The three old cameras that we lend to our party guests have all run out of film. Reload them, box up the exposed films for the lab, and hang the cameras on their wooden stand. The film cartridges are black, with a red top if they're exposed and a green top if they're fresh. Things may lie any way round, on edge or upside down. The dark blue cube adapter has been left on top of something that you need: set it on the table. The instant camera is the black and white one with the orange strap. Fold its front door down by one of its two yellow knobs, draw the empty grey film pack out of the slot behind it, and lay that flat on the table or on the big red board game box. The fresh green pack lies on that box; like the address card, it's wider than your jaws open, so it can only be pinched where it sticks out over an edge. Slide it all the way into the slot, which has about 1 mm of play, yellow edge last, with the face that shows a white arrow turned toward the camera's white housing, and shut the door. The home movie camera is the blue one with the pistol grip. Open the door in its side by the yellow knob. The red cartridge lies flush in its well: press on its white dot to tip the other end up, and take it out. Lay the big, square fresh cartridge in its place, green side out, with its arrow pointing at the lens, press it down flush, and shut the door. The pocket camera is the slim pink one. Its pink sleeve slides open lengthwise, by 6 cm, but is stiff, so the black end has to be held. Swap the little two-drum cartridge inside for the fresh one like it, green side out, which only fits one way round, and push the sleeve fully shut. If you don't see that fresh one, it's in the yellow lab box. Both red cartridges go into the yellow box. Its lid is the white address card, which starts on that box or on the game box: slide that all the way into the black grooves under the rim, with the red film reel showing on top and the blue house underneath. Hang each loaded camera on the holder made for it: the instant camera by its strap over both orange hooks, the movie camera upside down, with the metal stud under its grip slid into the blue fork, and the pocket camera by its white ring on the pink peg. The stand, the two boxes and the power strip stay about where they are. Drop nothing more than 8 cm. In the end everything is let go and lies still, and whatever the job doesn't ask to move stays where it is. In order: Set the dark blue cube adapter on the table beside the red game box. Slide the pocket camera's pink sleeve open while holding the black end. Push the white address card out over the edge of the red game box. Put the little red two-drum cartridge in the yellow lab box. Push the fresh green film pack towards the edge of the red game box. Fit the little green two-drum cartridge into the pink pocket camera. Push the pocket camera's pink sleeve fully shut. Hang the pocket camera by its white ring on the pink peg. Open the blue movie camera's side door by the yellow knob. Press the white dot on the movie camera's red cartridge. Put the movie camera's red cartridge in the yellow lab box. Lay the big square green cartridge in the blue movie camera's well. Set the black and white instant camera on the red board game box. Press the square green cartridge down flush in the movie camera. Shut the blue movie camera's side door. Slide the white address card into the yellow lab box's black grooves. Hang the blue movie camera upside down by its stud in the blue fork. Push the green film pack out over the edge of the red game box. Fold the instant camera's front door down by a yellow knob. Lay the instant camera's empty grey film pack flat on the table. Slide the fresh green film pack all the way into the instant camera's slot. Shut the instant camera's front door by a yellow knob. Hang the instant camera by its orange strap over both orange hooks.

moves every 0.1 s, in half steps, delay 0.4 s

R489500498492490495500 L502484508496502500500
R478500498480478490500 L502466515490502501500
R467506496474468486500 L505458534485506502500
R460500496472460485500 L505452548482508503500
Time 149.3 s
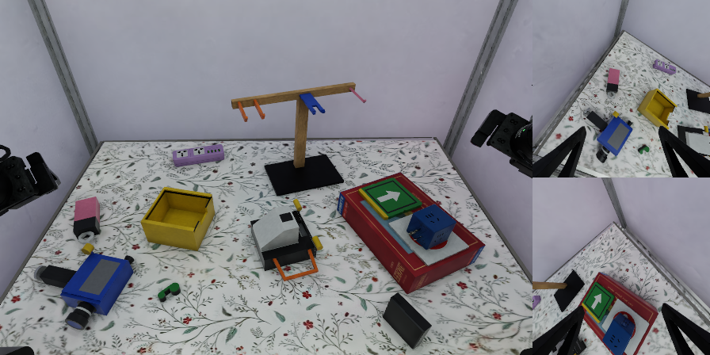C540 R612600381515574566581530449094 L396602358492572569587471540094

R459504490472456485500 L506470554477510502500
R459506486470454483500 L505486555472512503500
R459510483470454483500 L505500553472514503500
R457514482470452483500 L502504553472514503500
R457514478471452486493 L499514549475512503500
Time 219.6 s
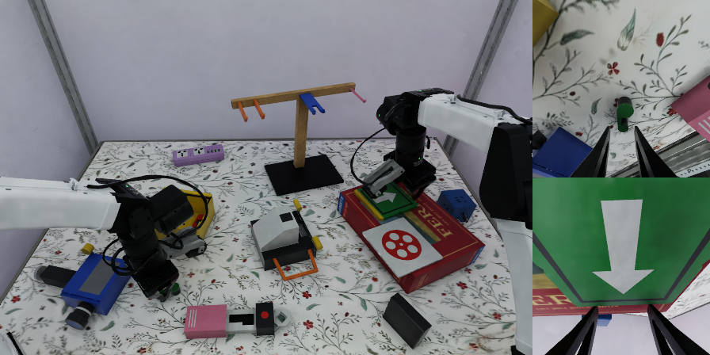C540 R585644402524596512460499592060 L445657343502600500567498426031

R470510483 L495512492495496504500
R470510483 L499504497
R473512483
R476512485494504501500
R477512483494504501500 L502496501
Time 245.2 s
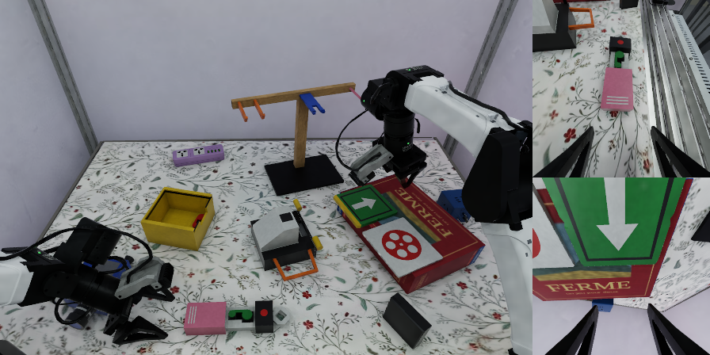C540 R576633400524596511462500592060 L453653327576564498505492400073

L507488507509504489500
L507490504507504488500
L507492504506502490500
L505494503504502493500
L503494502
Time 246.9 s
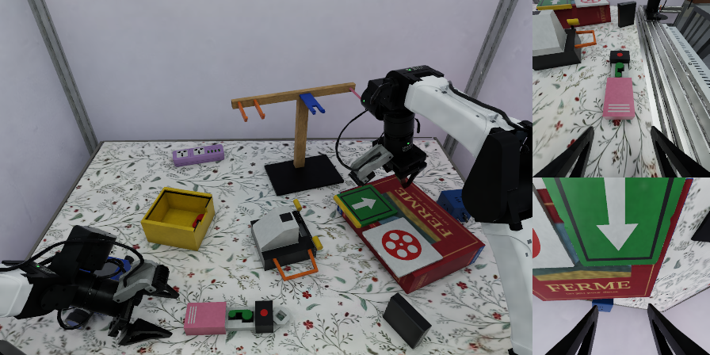C540 R576633400524596511462500592060 L456652328583556500501497400073

L524520511502494504500
L516518508501494506500
L514512511502492504500
L517508511503494502500
L519510512503494502500
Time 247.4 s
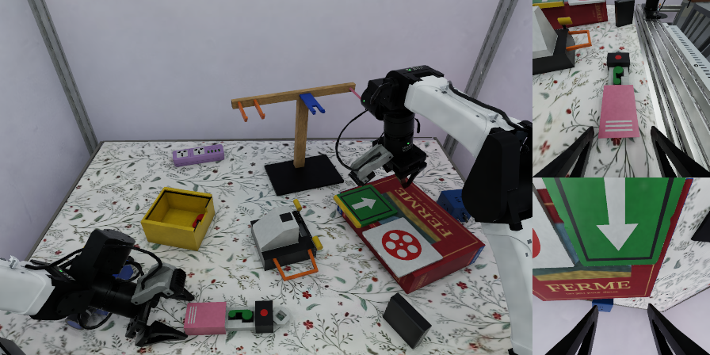C540 R576633400524596511462500592060 L463656329583556498499497400073

L520512510502494504500
L520510513502494504500
L518504513503494502500
L514500516504494500500
L511496516506494502500
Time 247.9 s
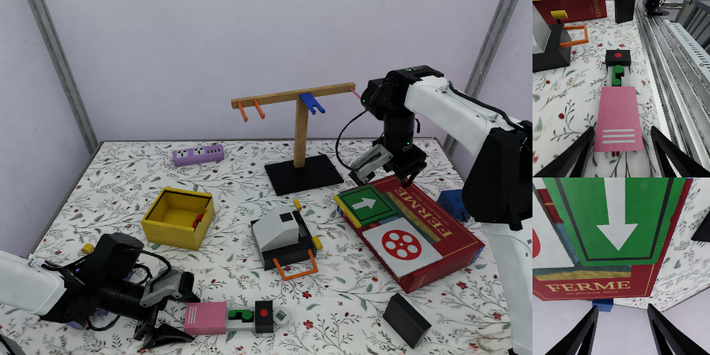C540 R576633400524596511462500592060 L465658329582557497499497400073

L510494514506494502500
L509496513506494502500
L509496513504494500500
L507496511504496500500
L505496510
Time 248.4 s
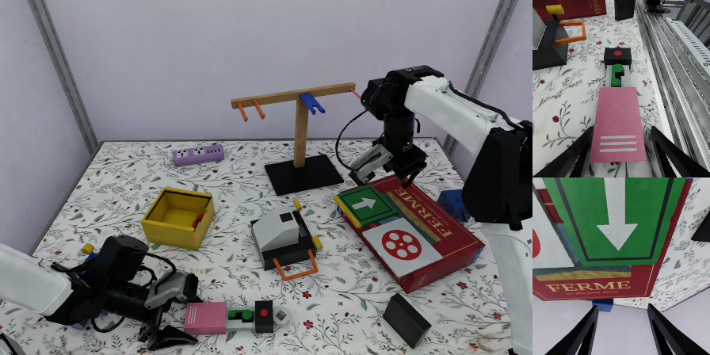C540 R576633400524596511462500592060 L466660329582557497499496400073

L503496507
L502498504
hold
hold
hold
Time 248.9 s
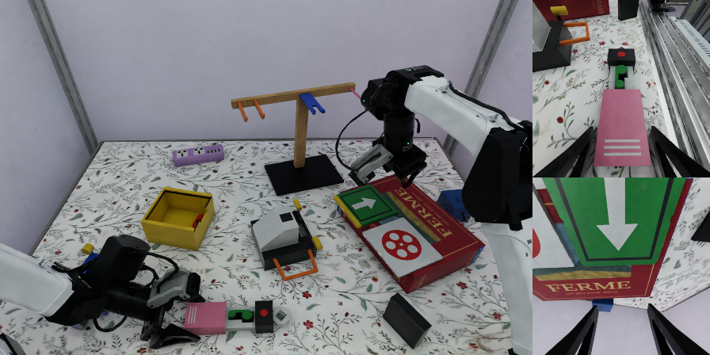C540 R576633400524596511462500592060 L467659330582558500502498400073

L500500500
hold
L499500502500500500461
L498500499499500502461
L498502499497500501475
L498502499499500502486
L498502499499500502486
L498502499499500502486
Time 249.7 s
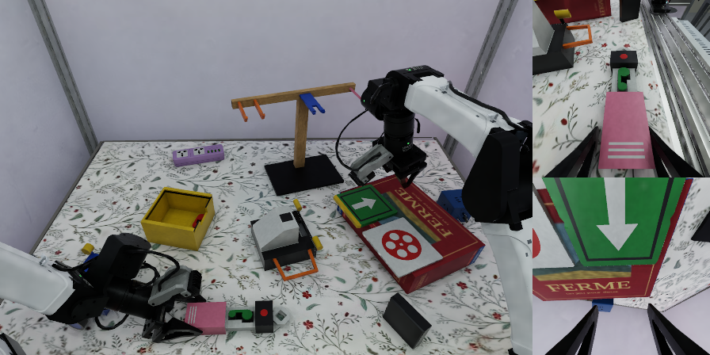C540 R576633400524596511462500592060 L467659331582557501502499400055

hold
hold
L497502498
L497502498
L497502498
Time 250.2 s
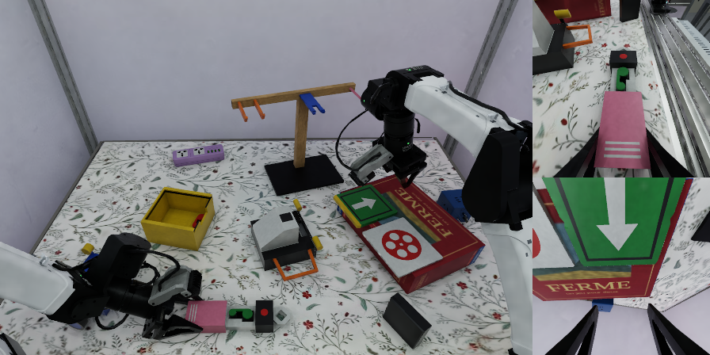C540 R576633400524596511462500592060 L468659331582558501502499400050

L497502498
L497502498
L497502498
L497502498
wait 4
R493486496505510503500 L499478497
R488472493512520507500 L499454497
R480464487516534512500 L500428500
R473460483519544515500 L506406509
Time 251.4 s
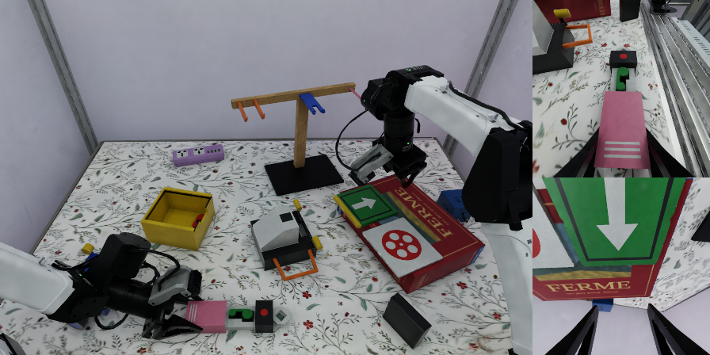C540 R576633400524596511462500592060 L467659331582558501502499400050

R466468479517550518500 L516404515501498498490
R465480478514554519500 L518414516499498502490
R465490478512556519500 L524428518496492510490
R465492480512558519500 L530434519496486514490
R465492480513558520500 L543438522497478519490
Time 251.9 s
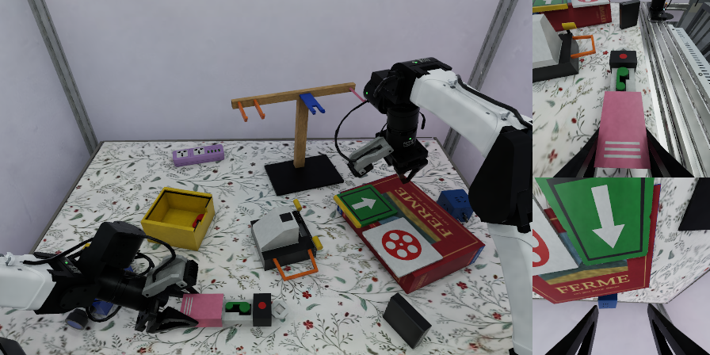C540 R574626398522596516478489597060 L467647331581558501503499400050

R465490480512558522500 L549438531500470522490
R465488480512558522500 L557448536502460523490
R464486486514558523500 L560460543504452524490
R462490485512560522500 L563470542508446521490
R462492485511560524500 L566468545514444516490
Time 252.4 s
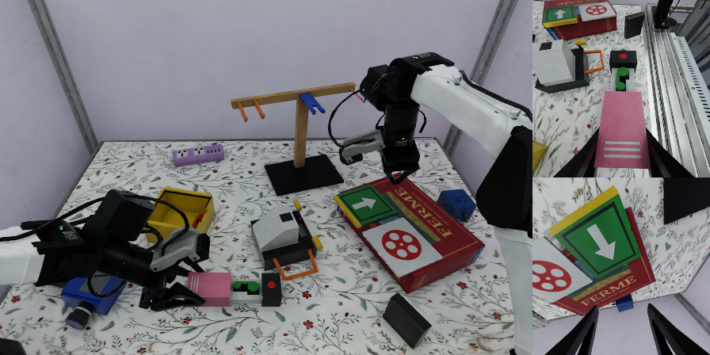C540 R569623394518597515510483598060 L473634333574567505508498400050

R464494486511560524500 L571464545519442507490
R464494486511560524500 L576458544523442501490
R463492488511560524500 L580456541527444496490
R463492488508560524500 L582454538528444489490
R463492488508560524500 L585454535531446484490
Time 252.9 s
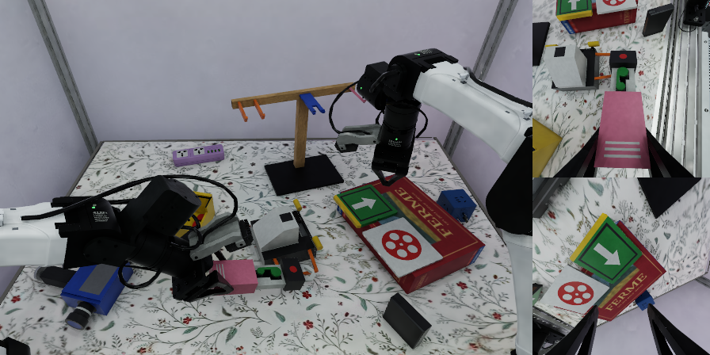C540 R565620390513598516540480589060 L483631335559578519526504404050

R464494486507560523500 L585454530533448478490
R464496486507560523500 L586456529533450474490
R462494485506558525500 L589456528534452469490
R464496486506558525500 L592462535533456467490
R464494486506560525500 L596464539534458462490
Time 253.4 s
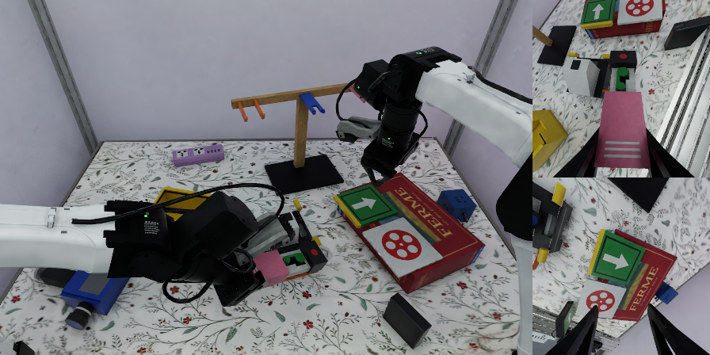C540 R560618385508598516572483567060 L498628336547577544549519415050

R464496486504560524500 L590478557529466462490
R463496488503560525500 L584488570525470464490
R464498486501560524500 L562480558521478466490
R465498487501560524500 L547466546518482469490
R466498486499560523518 L532450539515484469490
